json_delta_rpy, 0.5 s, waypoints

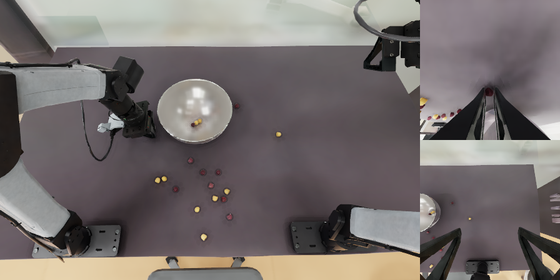R 279 -357 310, 47 0 -88, 0 -100 0, 98. L 296 163 15, -1 -29 -96, 100 2 -2, 17. Camera -33 -2 617, 45 -2 -89, -2 -100 1

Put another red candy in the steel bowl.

{"right": {"position": {"x": 0.0, "y": 0.0, "z": 0.1}, "rotation": {"roll": 0.0, "pitch": -0.1, "yaw": 0.0}}, "left": {"position": {"x": -2.6, "y": 9.0, "z": 33.1}, "rotation": {"roll": 3.1, "pitch": -0.8, "yaw": -4.4}, "grip": 0.06}}
